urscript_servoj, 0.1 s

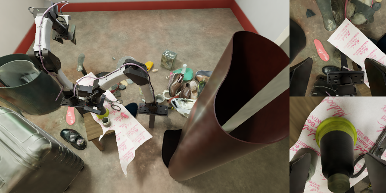R joints 99 102 68 -36 4 10, -54 79 357, 1 35 -94, 100 -3 0, 87. L joints 10 86 110 -86 6 9, 281 320 614, 47 -1 -88, -1 -100 1, 87. Camera -515 -279 1264, 54 6 -84, 11 -99 0
servoj([1.7328, 1.7882, 1.1899, -0.6254, 0.0679, 0.1784]) # right
rq_move(0) # right
servoj([0.1787, 1.5014, 1.9211, -1.5050, 0.0966, 0.1626]) # left
rq_move(0) # left

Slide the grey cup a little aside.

servoj([1.7339, 1.7567, 1.2296, -0.7183, 0.0665, 0.1801]) # right
